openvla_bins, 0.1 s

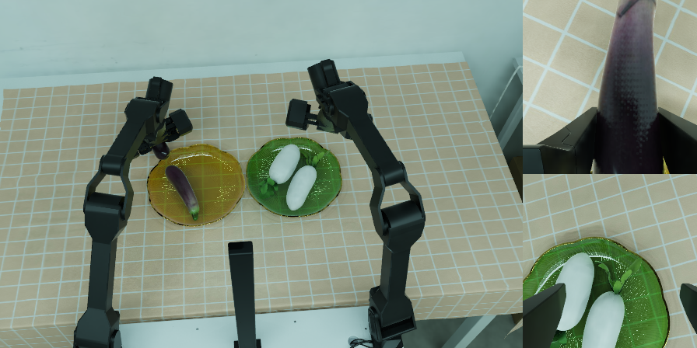R 149 -112 1334, -1 9 100, 98 20 -1, 74. L -274 -82 1480, -14 20 97, 87 -44 22, 31. Camera 1250, 0 -56 -83

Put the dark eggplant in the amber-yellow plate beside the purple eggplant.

128 128 128 128 128 128 219 152 142 116 129 131 133 48
